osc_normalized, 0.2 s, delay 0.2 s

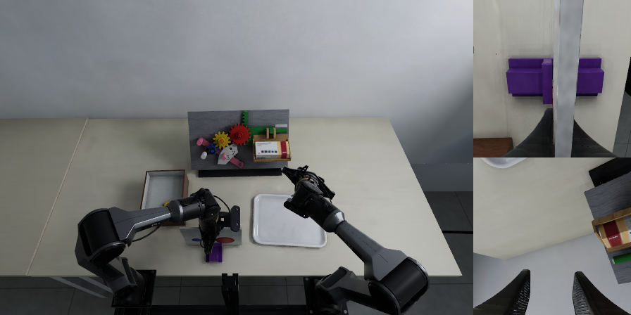R 306 -239 230, 69 -21 -70, 44 88 17, 37. L 152 61 113, 0 0 -100, -100 -2 0, 6. Camera -168 -41 1030, 56 3 -83, 4 -100 -1

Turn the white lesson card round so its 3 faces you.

[0.000, 0.000, 0.000, 0.000, 0.000, 0.000, 0.23, 0.000, 0.000, 0.000, 0.000, 0.000, 0.000, 1.00]
